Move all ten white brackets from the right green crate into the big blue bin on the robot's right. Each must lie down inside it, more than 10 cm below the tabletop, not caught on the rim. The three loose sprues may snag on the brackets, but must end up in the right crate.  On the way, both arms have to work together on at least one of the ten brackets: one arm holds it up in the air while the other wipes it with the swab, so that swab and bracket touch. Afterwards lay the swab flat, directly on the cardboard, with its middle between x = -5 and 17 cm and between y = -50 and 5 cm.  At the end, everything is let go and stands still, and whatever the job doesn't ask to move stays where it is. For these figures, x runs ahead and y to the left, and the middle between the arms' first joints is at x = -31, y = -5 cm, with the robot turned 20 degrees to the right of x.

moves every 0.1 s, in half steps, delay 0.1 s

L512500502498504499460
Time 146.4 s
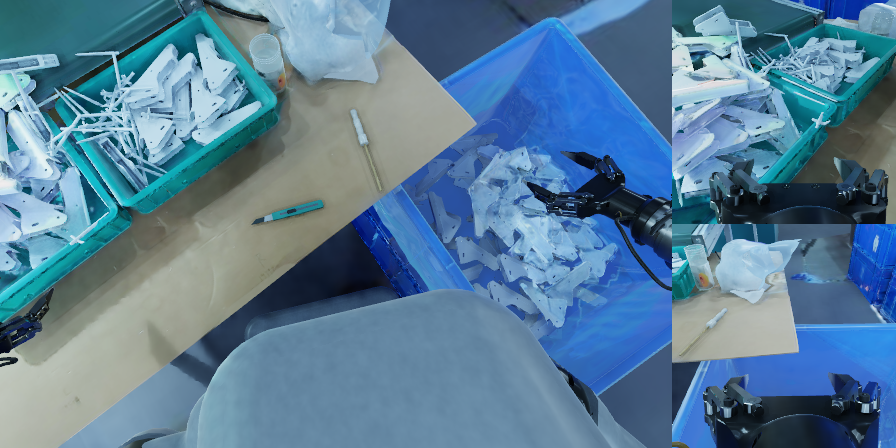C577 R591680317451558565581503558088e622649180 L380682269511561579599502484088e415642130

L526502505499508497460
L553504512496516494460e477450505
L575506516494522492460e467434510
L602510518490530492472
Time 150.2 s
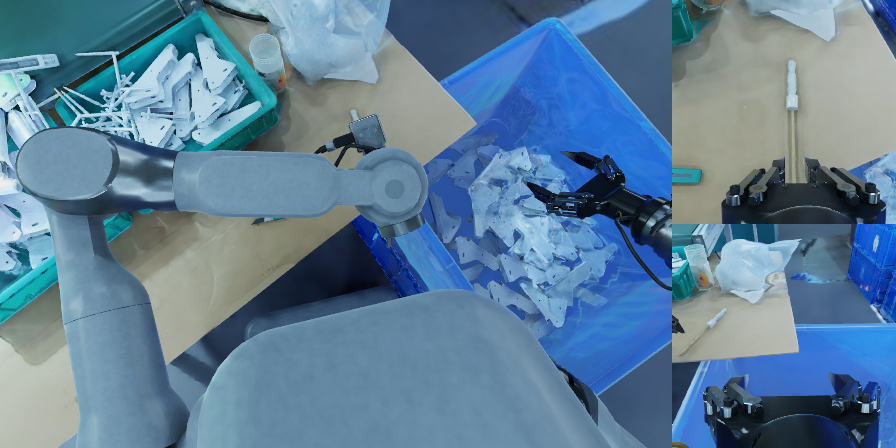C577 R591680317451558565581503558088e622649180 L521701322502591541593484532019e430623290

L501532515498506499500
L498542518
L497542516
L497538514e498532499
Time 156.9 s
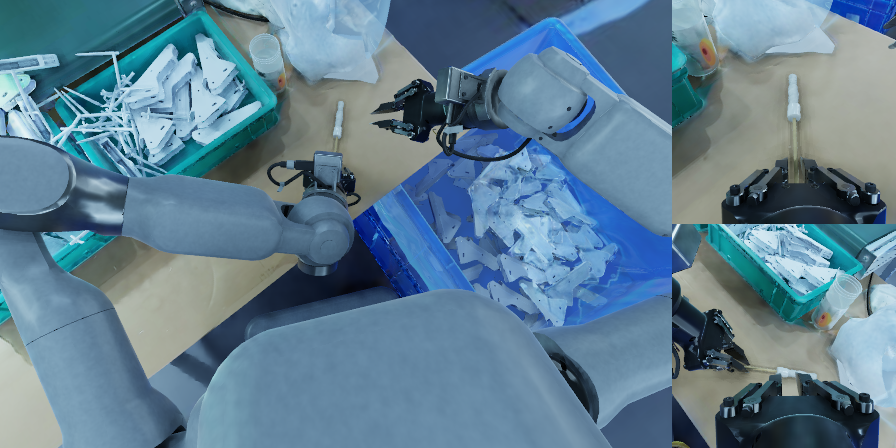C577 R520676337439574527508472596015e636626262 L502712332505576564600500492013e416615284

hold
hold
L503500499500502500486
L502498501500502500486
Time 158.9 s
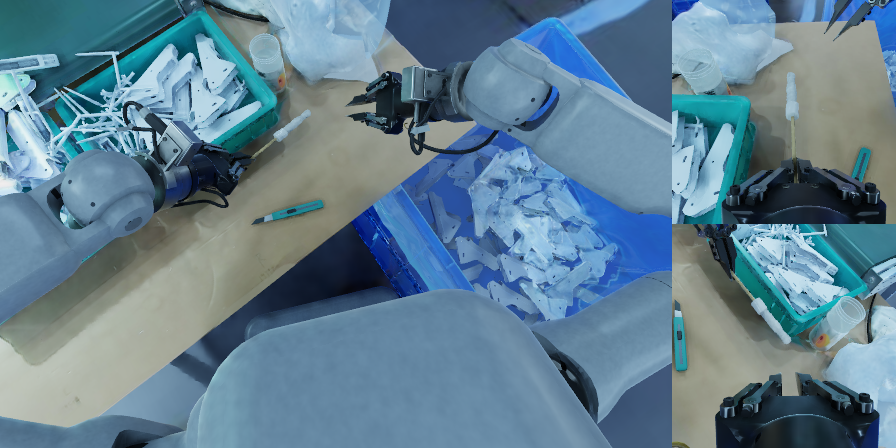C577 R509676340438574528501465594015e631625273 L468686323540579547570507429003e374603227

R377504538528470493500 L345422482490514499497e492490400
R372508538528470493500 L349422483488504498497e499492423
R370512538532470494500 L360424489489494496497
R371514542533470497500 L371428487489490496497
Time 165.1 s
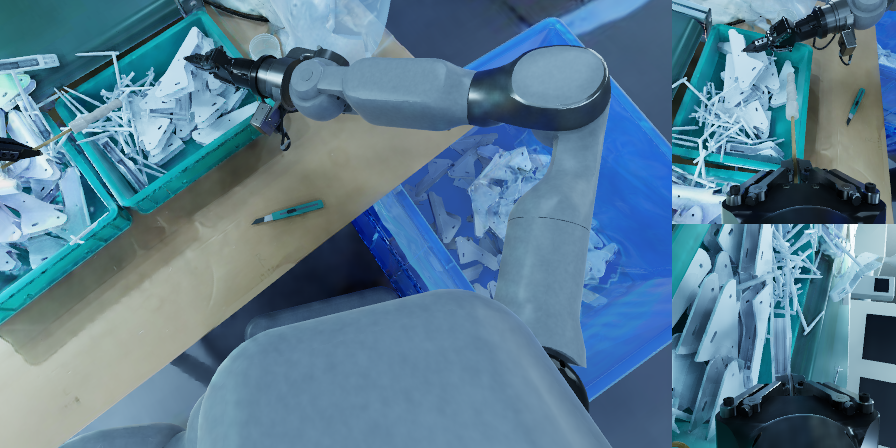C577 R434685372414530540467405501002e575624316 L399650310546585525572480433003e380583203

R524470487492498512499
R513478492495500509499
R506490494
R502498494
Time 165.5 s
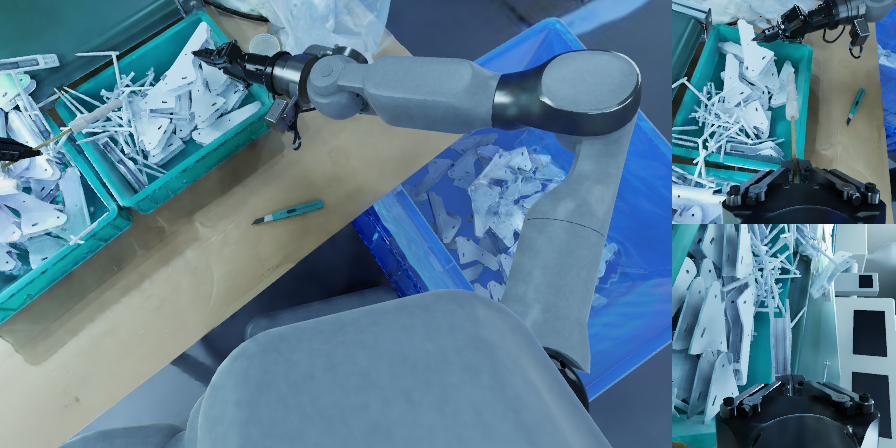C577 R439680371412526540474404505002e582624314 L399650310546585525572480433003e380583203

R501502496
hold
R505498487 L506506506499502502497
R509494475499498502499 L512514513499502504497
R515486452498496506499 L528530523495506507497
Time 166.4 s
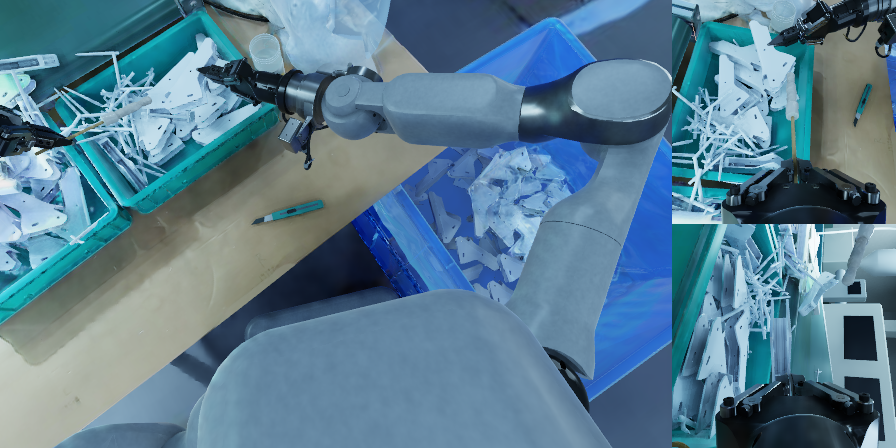C577 R443676360410522537478403506002e590623311 L406657317543588521569483430003e386575213

R506494470 L514518513497504503497
R505500485 L510506508e524476523
R503502492 L503502503e521478514
L491500501
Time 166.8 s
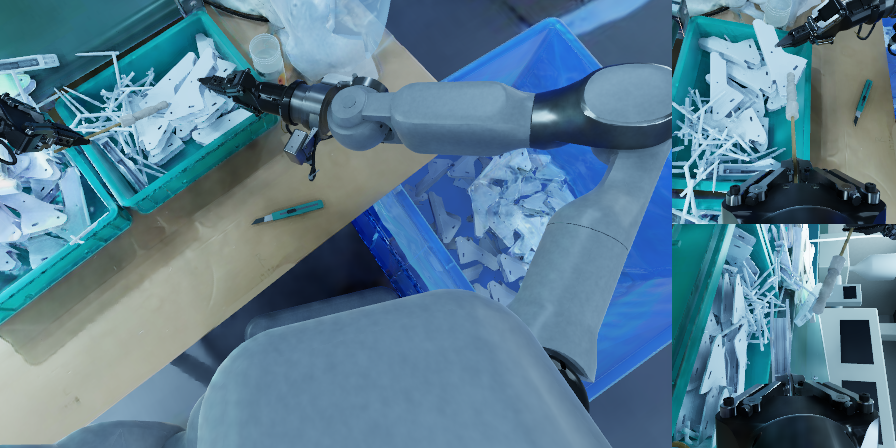C577 R445674354409521535480402506002e593623309 L409662319542589516567482428003e389572219

L495500502
hold
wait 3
L500510500
L500520500
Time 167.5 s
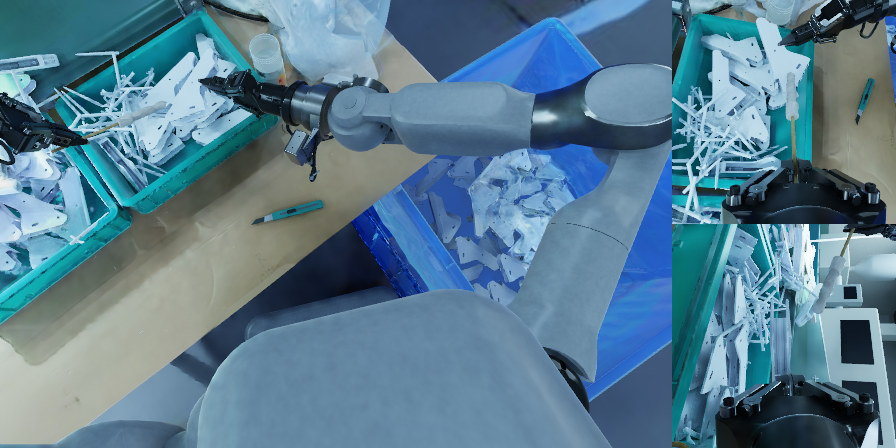C577 R445675354409521535480402506002e593623309 L409662319541590516568482429003e390571220

L503528497e511490510
L506532496e514486513
L508526503
L514516513
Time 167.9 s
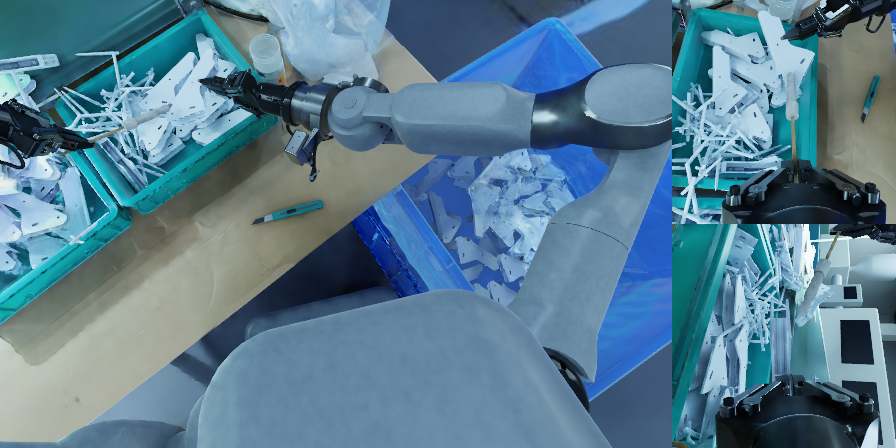C577 R445675354409521535480402506002e593623309 L409667320541590517568483429003e392570222

L519508524
L520500528e524486534
L510500514e524482521
L496504499
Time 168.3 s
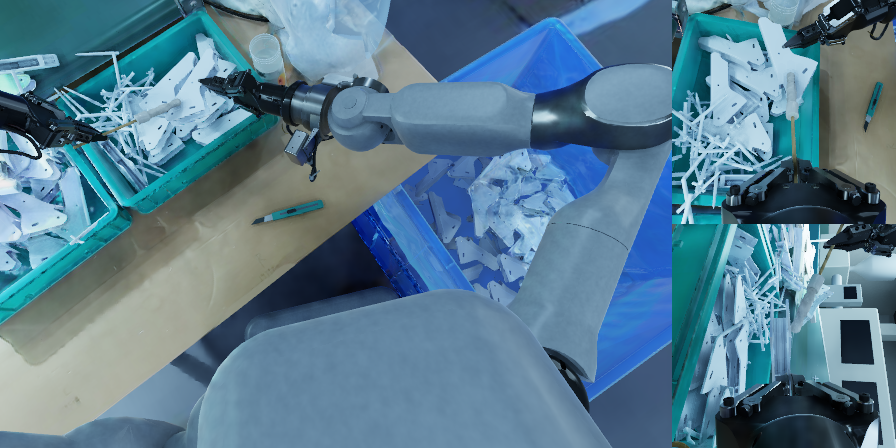C577 R445675354409521535480402506002e593623309 L412668324541589517567482428003e394569226

L488504485
L487502476
L488502475
L491502478e506490487
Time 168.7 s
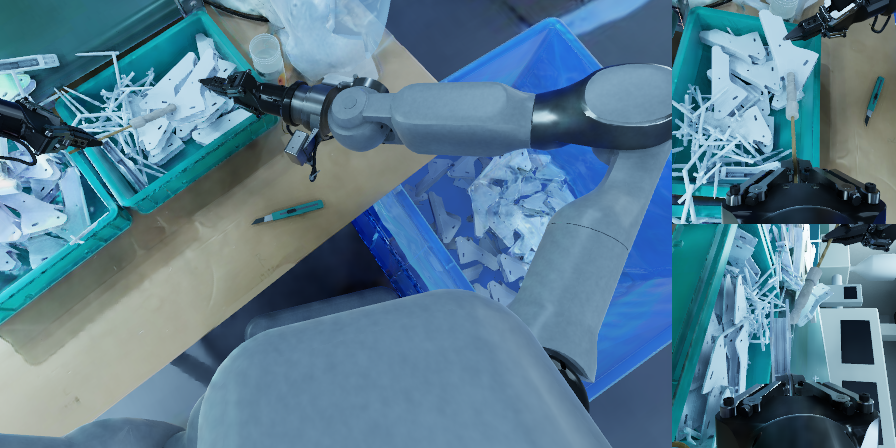C577 R445675354409521535480402506002e593623309 L410669321541590517568482429003e395568225

L496500488e510490495
L500500494
L503500497
L503500497
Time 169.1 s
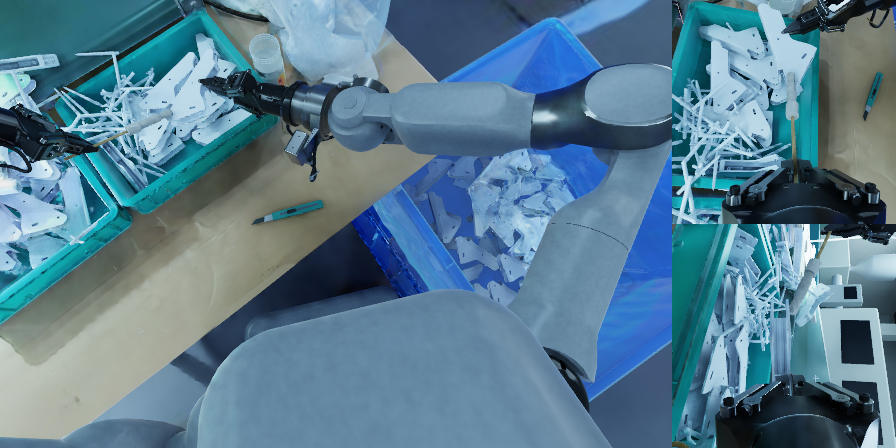C577 R445675354409521535480402506002e594623309 L409669319541590517568482429003e395567224

L503500499
L503500499
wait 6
L506502506
L512504515
L516502522
L514500528
L508500520
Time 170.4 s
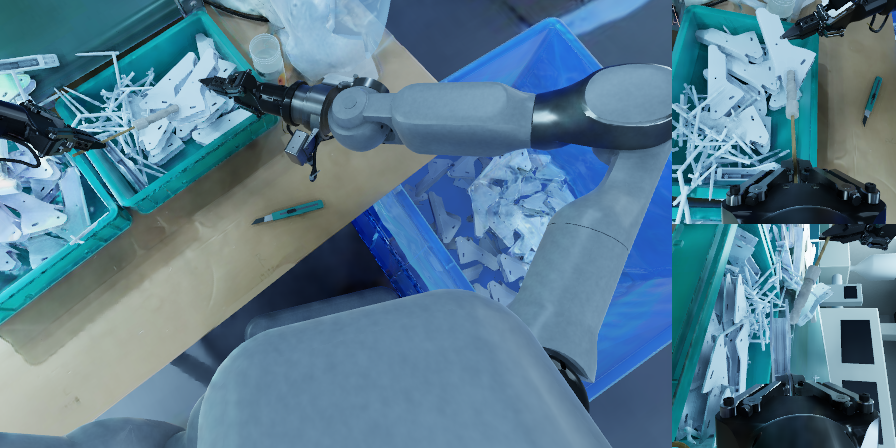C577 R445675354409521535480402506002e594623309 L412670322541590516568482429003e396567227

L502500511e514492513
L493500495e509490499
L479504480
L480502478
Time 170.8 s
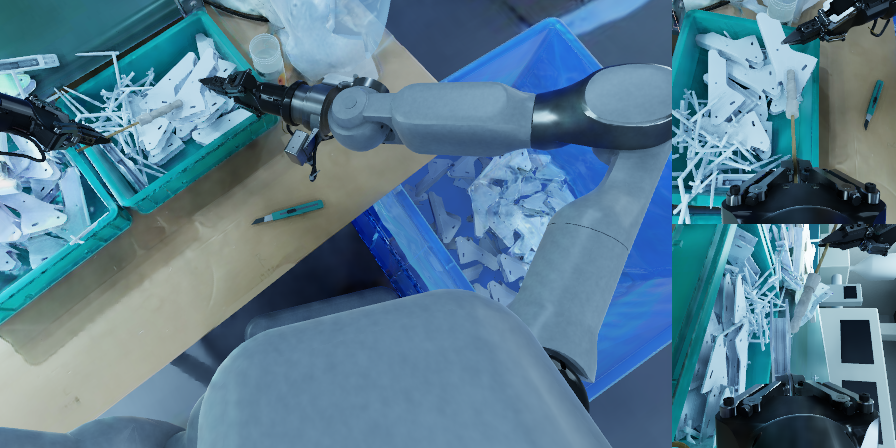C577 R445675354409521535480402506002e594623309 L412670323541590516567482428003e398566229

L487502483
L493500491
L495500496
hold
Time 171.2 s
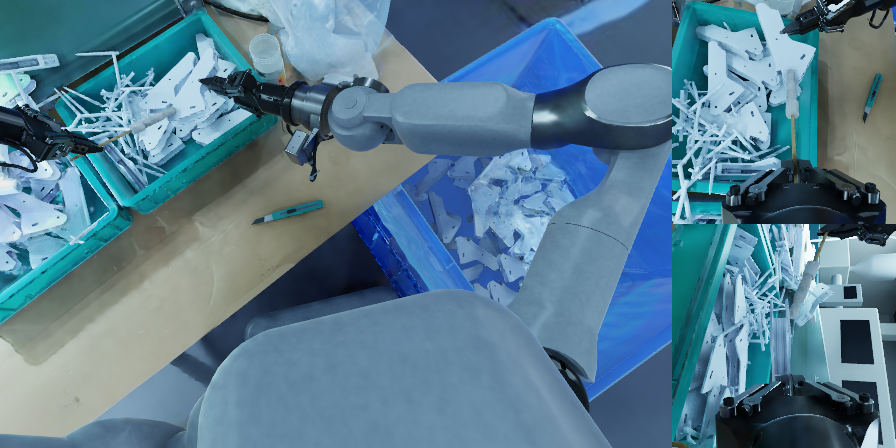C577 R445675354409521535480402506002e594623309 L410670320541590516568482429003e397566226

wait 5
R511496500504500495499 L497490501
R522492499508500490499 L497480501
R547482497517500476499 L494472504
R566478493524500466499 L497470503501500503497
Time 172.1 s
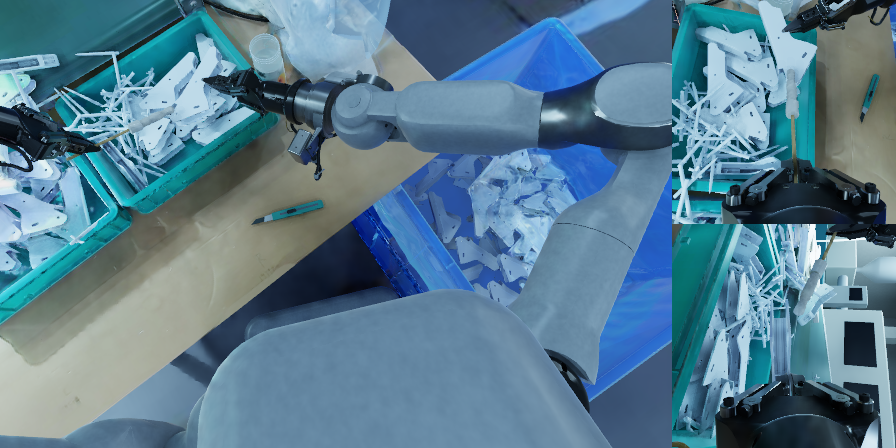C577 R448674354410526536473404501002e596619307 L410668319542590516567482428003e397565225

R594464490530502457499 L521496488504502508497
R616470483532504445499 L547522474507504511497
R627468483528506444499 L582546452509506511497
R630476480522508442499 L598556443511506512497
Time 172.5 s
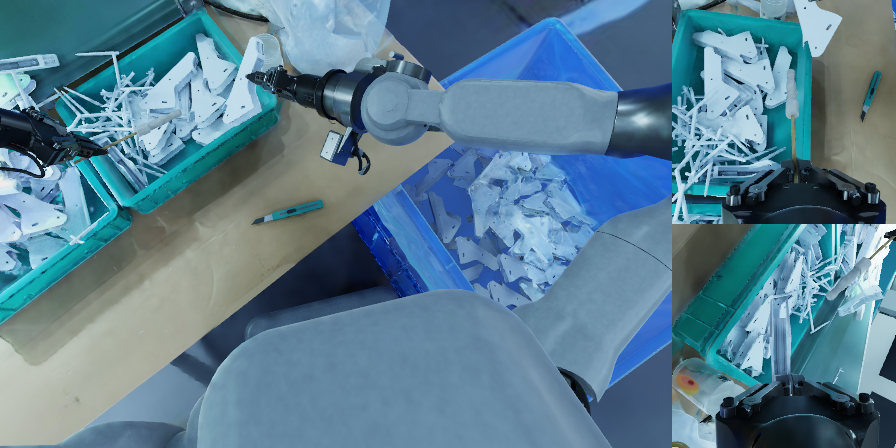C577 R470668352425547546441421484002e607604296 L415669317536591520568490427003e399563220

R637490484515512444499 L605570437510506508497
R635496483510516448499 L600580437513506506497
R636510486500520451499 L580592447513500498497
R634516487497522454499 L560602455513492488497
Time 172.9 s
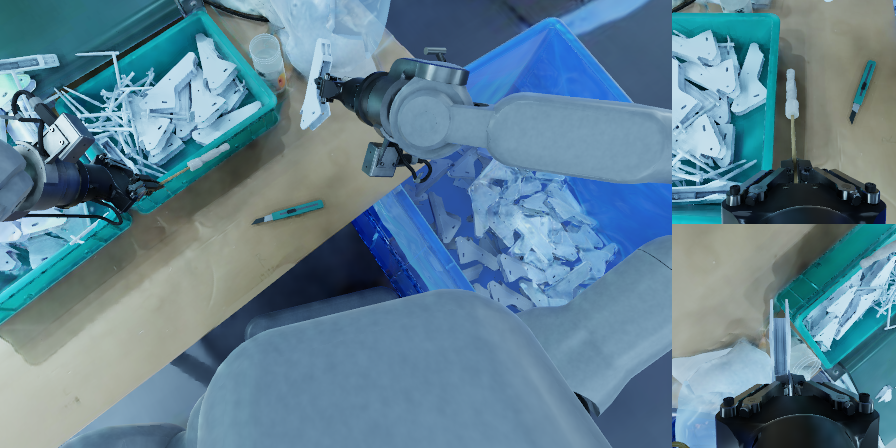C577 R496666350451566557415450485002e615594285 L431681309529591528566502425003e398562211

R635526490491528459499 L535600466508490484497
R634534487486532461499 L525592471505492485497
R630542490483534464499e492490504 L512574485503492492497
R629546494480538467499e486490510 L508562484498496495497
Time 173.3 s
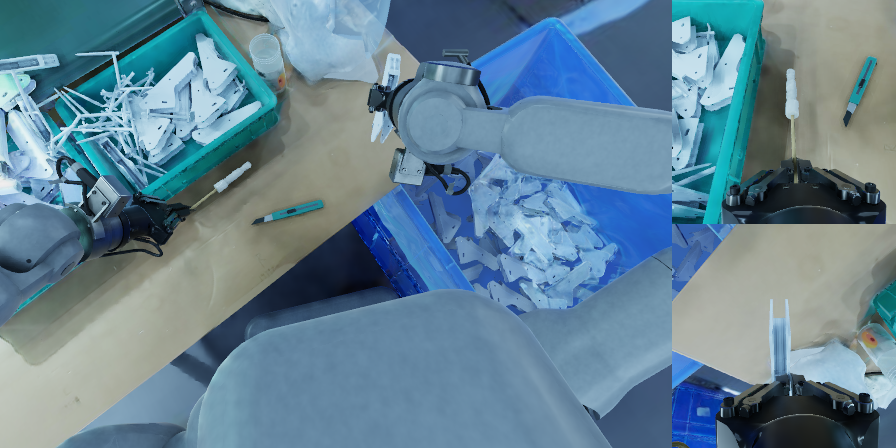C577 R527673347491582556402484509002e616589280 L439702303535585539571503430003e388573212

R630556492477538469499 L505540493e478532516
R629558490479536469499 L501528498e482526511
R629564483479532469499 L499512504
R625566480478528471499e468472514 L499504504
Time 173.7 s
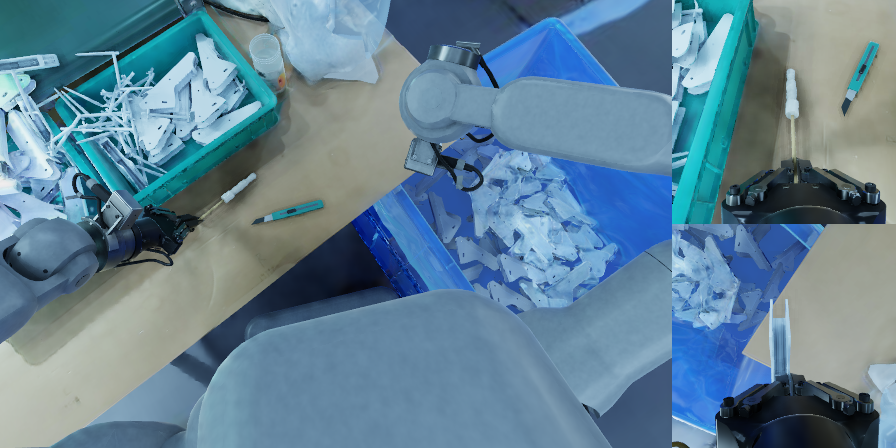C577 R554684344525588541407510535002e613588282 L440709301537585538572501430003e384579216

R622572477480526472499e462468517 L498500506
R624568478485522471499 L496500505
R619576467482518473499 L497500503
R617580462481514474499e462500536
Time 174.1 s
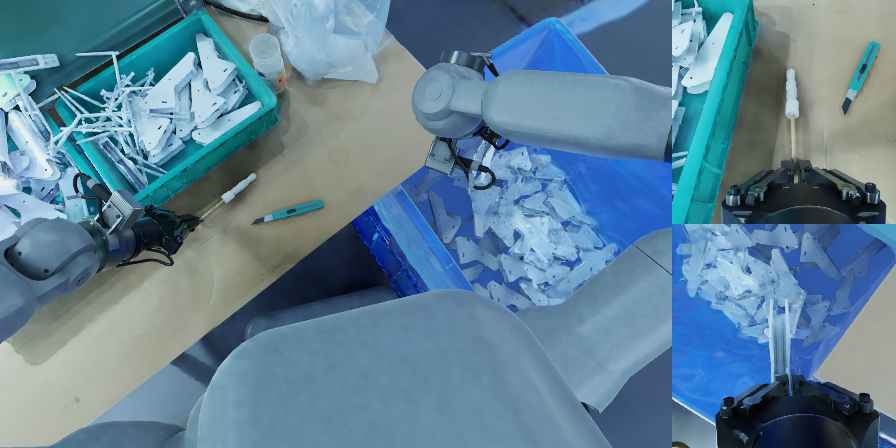C577 R579698339548585523418533546002e607585287 L440710301537585538572501430003e384579216

R611584460483510475499e452500540
R612584458483506475499
R606590452483502477499
R603592449484500480499e468546548
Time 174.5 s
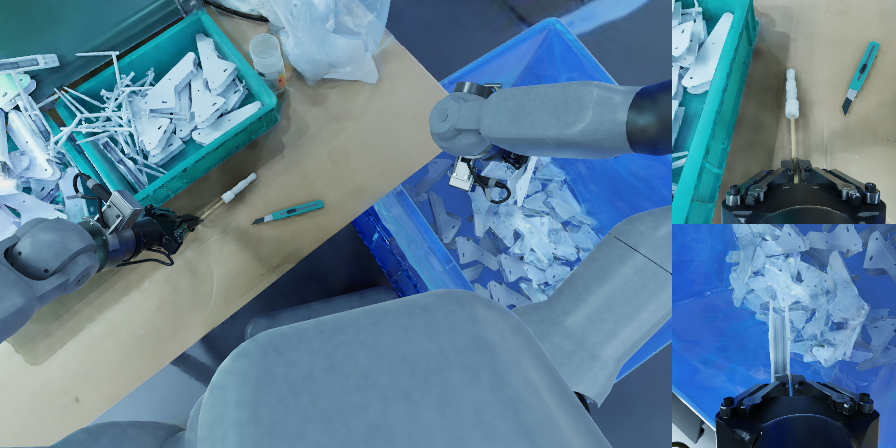C577 R601716332563577510428552545002e601589294 L440710301537585538572501430003e384579216

R597594447483496481499e466552550
R597592447484492480499
R596594444484492480499
R596594442483492481499
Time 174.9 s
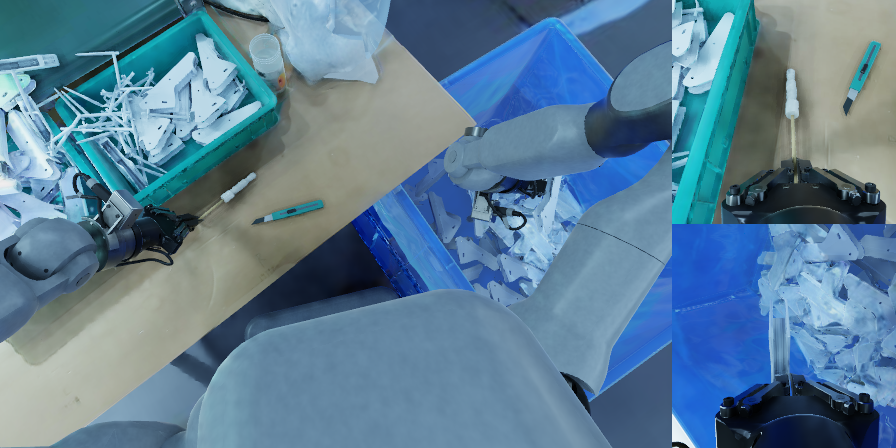C577 R620736322572569505434566535002e595602304 L440710302536585539572501430003e384579216

R595594446485492482499
R595592446485492482499
R587588452485492482499
R583582457487494483499
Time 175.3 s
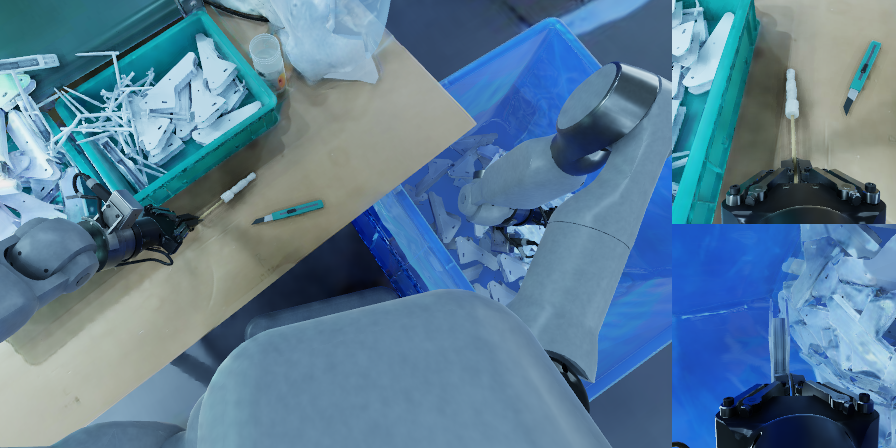C577 R638755311580560503441577522002e592622310 L440710302536585539572501430003e384579216

R559578472493496489499
R540576482496496492499
R521566495
R512556496
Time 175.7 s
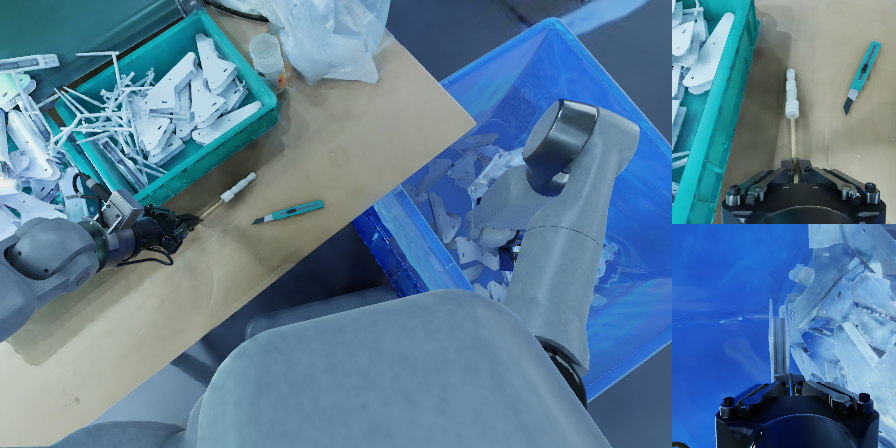C577 R648770305584555502445582516002e589640311 L440710302536585539572501430003e384579216

R506538500
R504526499
R504512501
Re489506502
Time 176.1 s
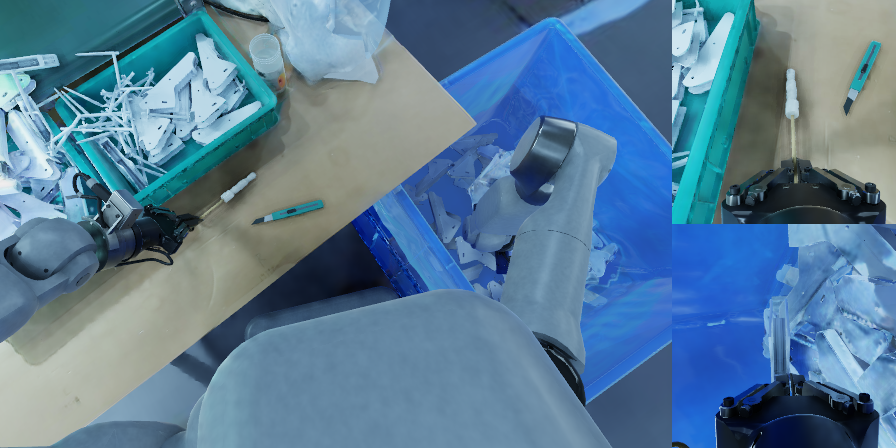C577 R649779305584554502446583516002e587649309 L440710302536585539572501430003e384579216

Re490502503
R504498501
R504498501
R504498501
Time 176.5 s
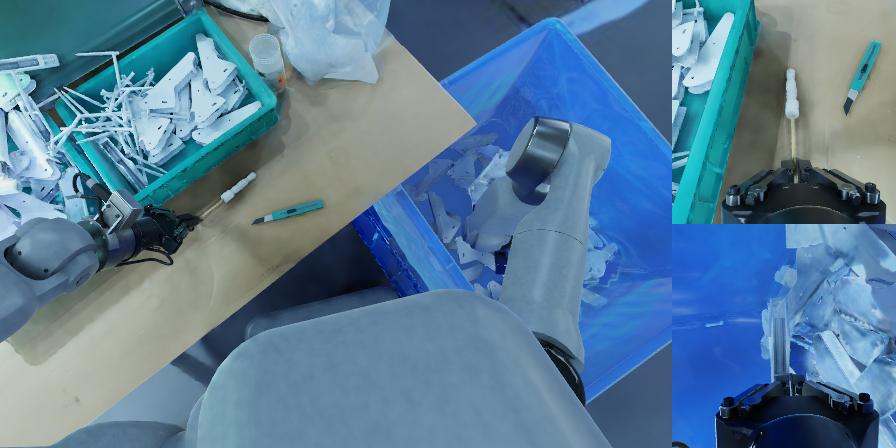C577 R649779305584554502446583516002e586650310 L440710302536585539572501430003e384579216

R504498501
R504498501
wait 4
R500500500498500499514 L500500500500500500519
R498500499498500499513 L500500500500500500519
R488502498500500506510 L500498500500500500515
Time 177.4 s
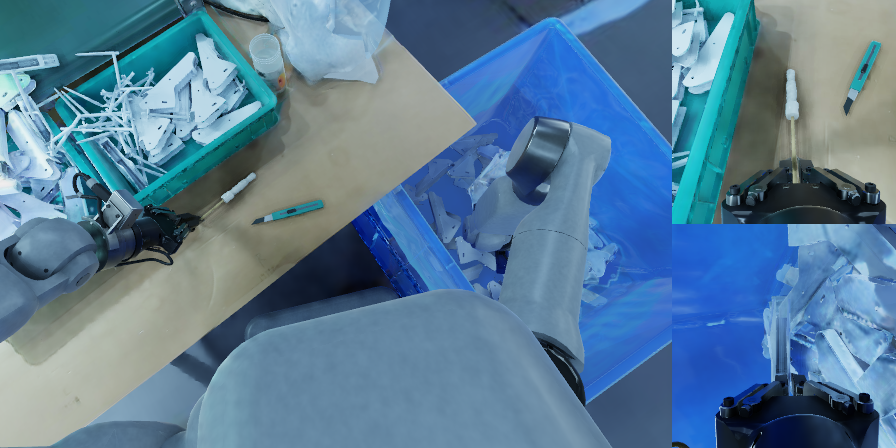C577 R649779305584554502446583516008e586649310 L440710302536585539572501430012e384579216

R480506497499500515500
R465494496498500529500 L495486496
R451484494497500539500e543402498 L492474493
R441442494501506540500e557366484 L490452480497502501500
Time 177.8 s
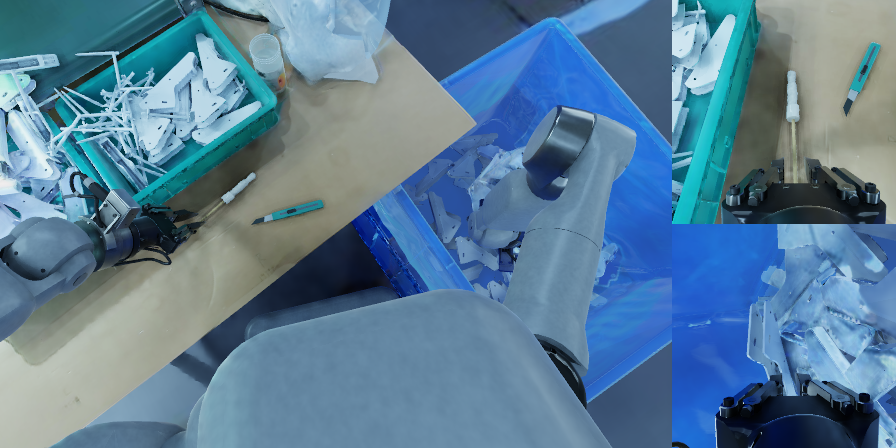C577 R644779306575566502434574516014e591640309 L439708302536585539572501430021e384578214

R436408497504512537500 L490432469493504502500
R414400504510526533500 L475422455493504502500
R393408509515536531500 L459422441494504500500
R385410519518538527500 L431426436507494492500e532500348
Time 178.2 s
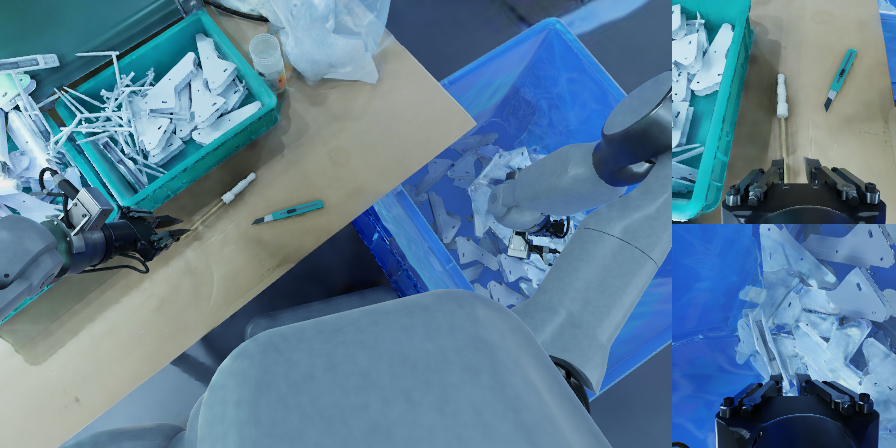C577 R630761306556583498422554530014e604612301 L436695293538587533569497428021e390571199

R388410516516540527500 L407430440520482486500e545512329
R387410520516538527500 L406436442523478483500
R391408521519538526500 L401440442524478485500
R388410523519538526500e554470419 L407450451521480488500
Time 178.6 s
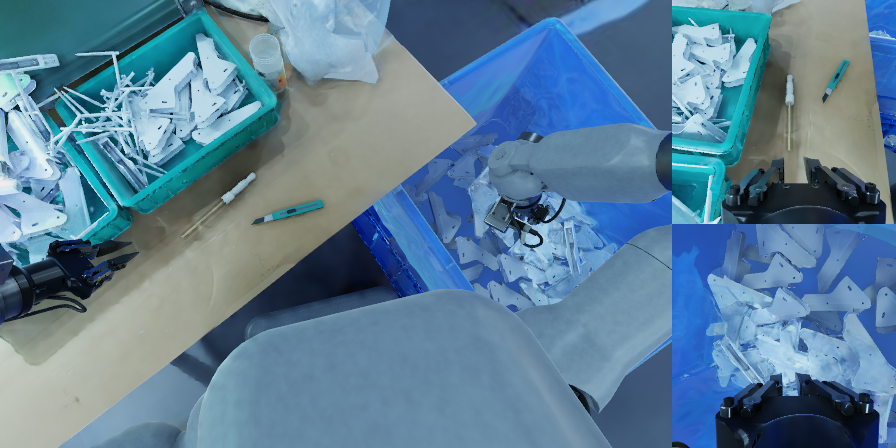C577 R609742310538592494427534560014e614596287 L419680281542577547575499434021e400570172

R387412520516538527500e550486422 L418458455518482489500
R381414524517536529500 L436466465514486490500
R383416527517534529500 L447472471511488491500
R378424521517532529500 L464480481508492494500
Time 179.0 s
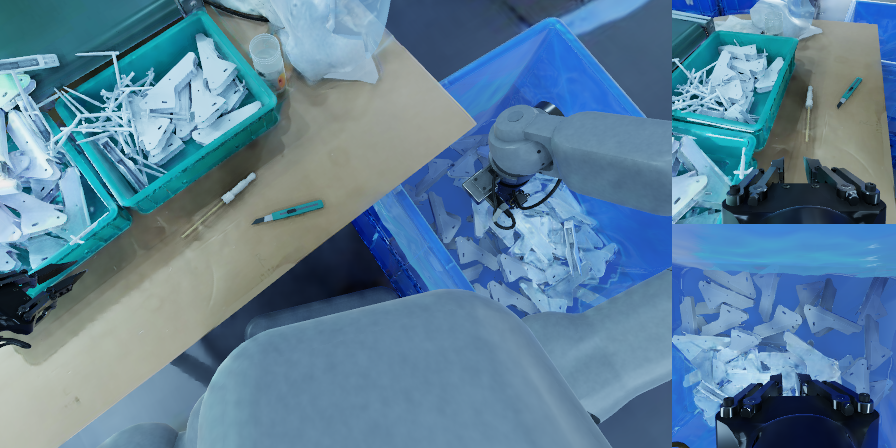C577 R586724314518598497444513582014e624593272 L405672273543567560581501442021e409571160

R376428522517530529500 L475486487506494496500
R370436520514526532500 L489492494
R368444522514524532500 L494498498
R366454519512520532500
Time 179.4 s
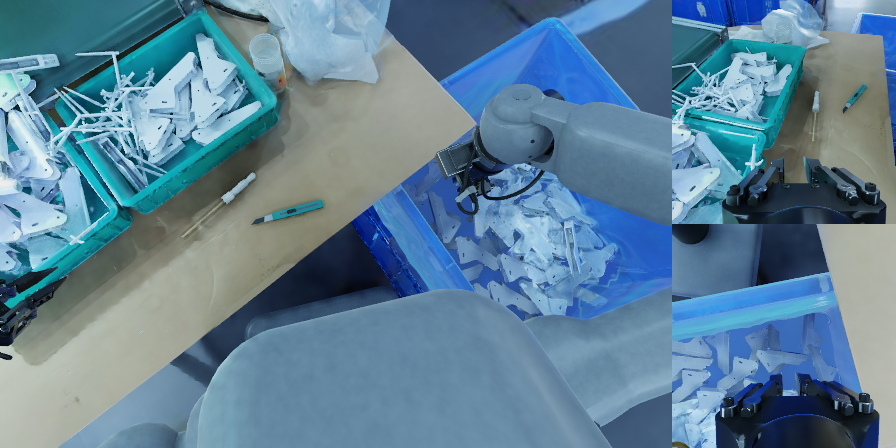C577 R564711318499600505462495592014e628596266 L401670271542564564583501444021e410572157

R364462514512516534500
R364474514511512536500
R363482511509508535500e475498542
R361492509510508533500e462490555
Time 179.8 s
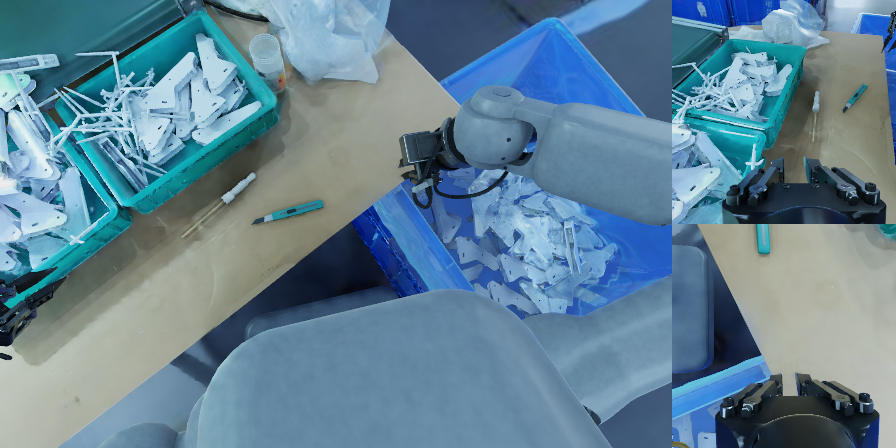C577 R532702323472594517482477596014e627600272 L401670271542564564583501444021e410572157

R360496506510504533500
R362498496505506534500
R362494496503510533500
R358490489499514534500e429504577
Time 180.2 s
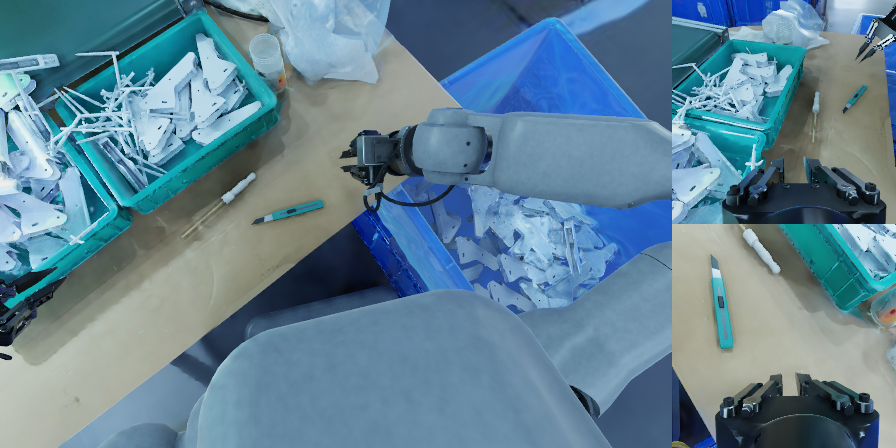C577 R506701326453585526494468595014e619600283 L401669271542564564583501444021e410572157

R359486485497516533500e417506579
R364480478496522530500
R364474472489526530500
R364468459484530528500
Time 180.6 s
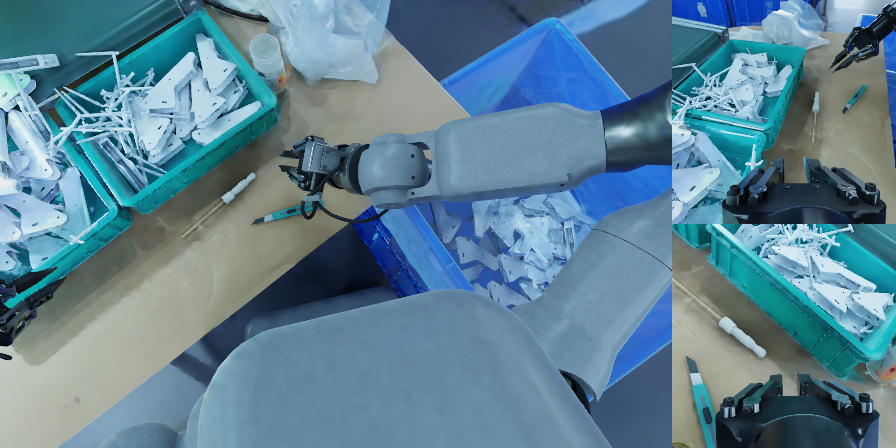C577 R478697325439571534517470594014e603603299 L401669271542564564583501444021e410572157

R368462460481536529500
R368456452477538528500
R374454450472542526500
R378454455474538525500
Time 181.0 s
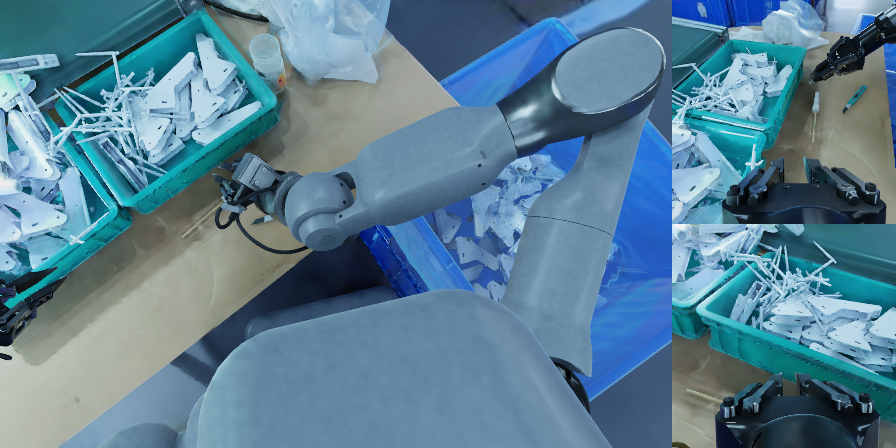C577 R447689316436563543551493586014e575612314 L401669271542564564583501444021e410572157

R386462462477536524500
R401480480481530519500
R412496493485522514500
R434512513491516507500e436546497
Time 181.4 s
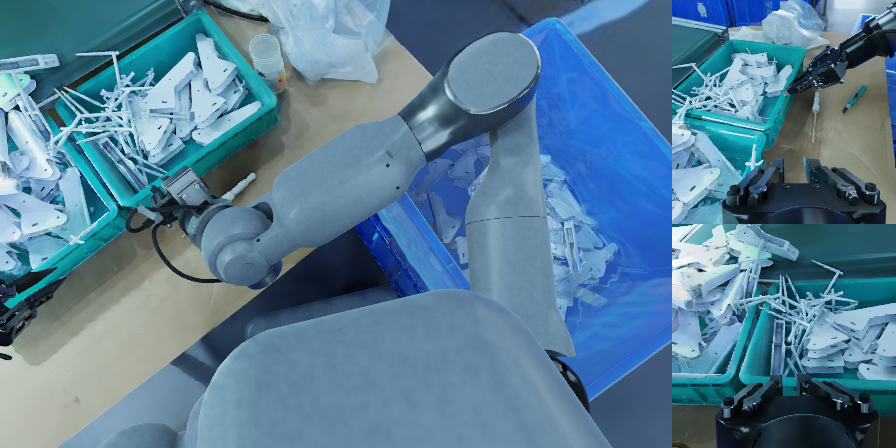C577 R425683309438561549569514571014e549620318 L401669271542564564583501444021e410572157

R449520518494508504500e459542496
R471520517
R481514512
R490508503
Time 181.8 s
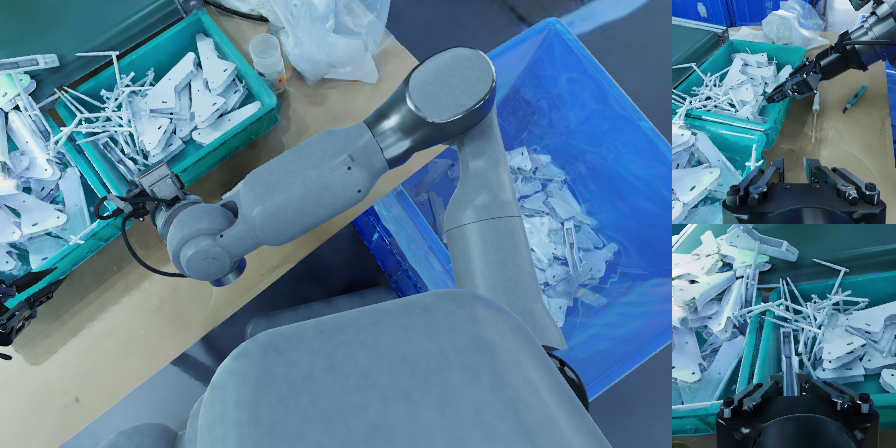C577 R416686313439561550573519566014e541626318 L401669271542564564583501444021e410572157

R496504499
hold
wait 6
R494506504
R487514506
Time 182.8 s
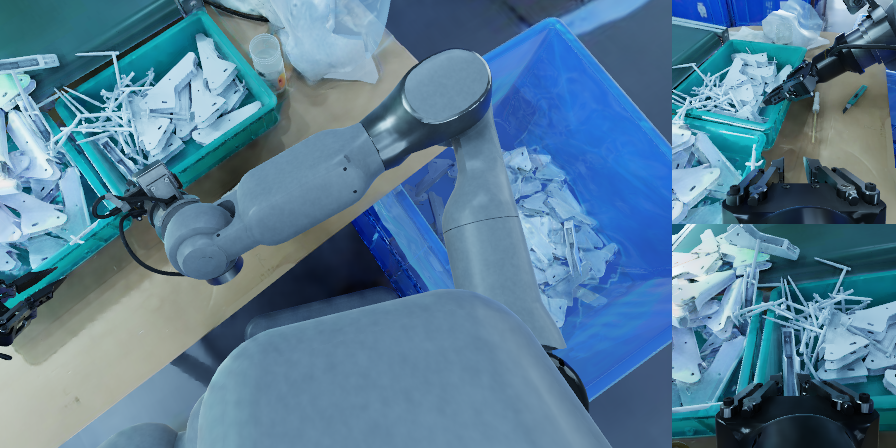C577 R415687313439561550573519566014e539627317 L401669271542564564583501444021e410572157

R480524514
R474530519
R476528521
R478524520
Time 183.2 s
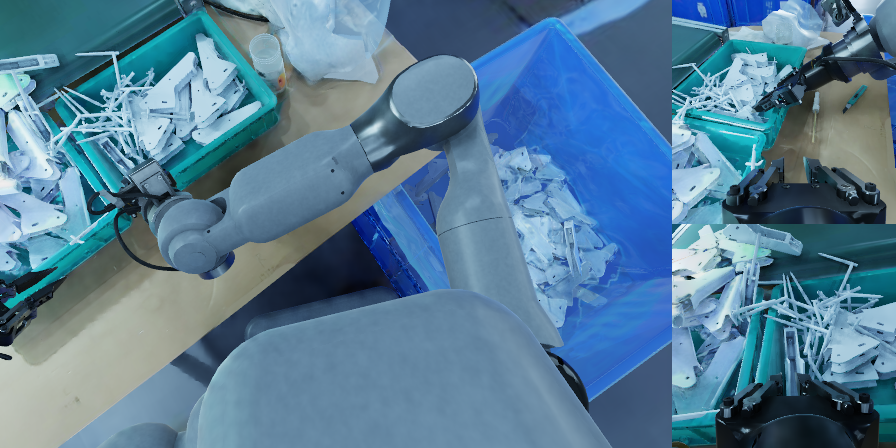C577 R411690315438561550573519566014e537629317 L401669271542564564583501444021e410572157

R484518516
R489514513
R495508507
R499504502
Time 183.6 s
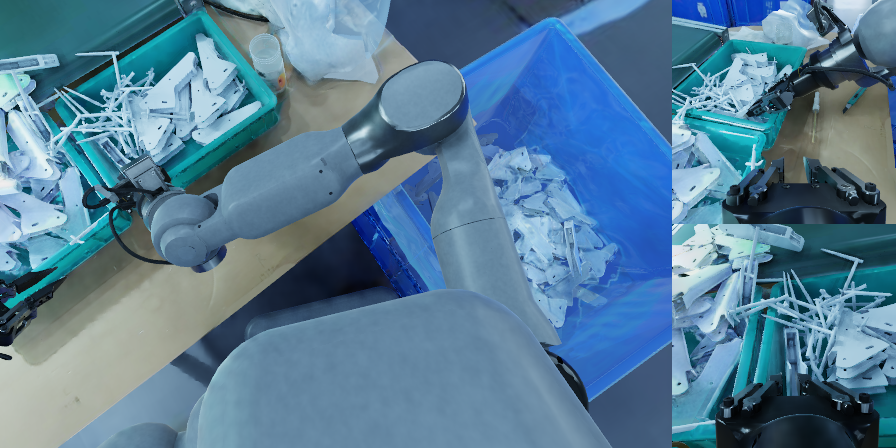C577 R407694318439561550573519566014e534631316 L401669271542564564583501444021e410572157

hold
hold
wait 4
R500498500500500500486
R500498500500500500486
